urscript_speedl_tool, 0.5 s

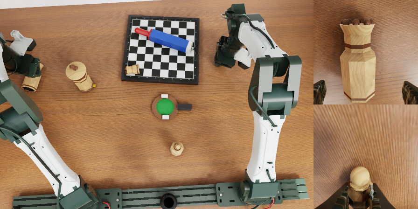R 218 877 473, -17 98 4, -24 0 -97, 23. L -460 817 407, 2 100 9, 98 0 -19, 78. Camera 895, -1 94 33, 100 1 0

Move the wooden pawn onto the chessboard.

speedl(in_tool([0.000, 0.000, 0.000, 0.00, 0.00, 0.00]), a=5) # right
rq_move(255) # right
speedl(in_tool([0.001, 0.000, -0.001, -0.01, -0.01, 0.00]), a=5) # left
rq_move(41) # left
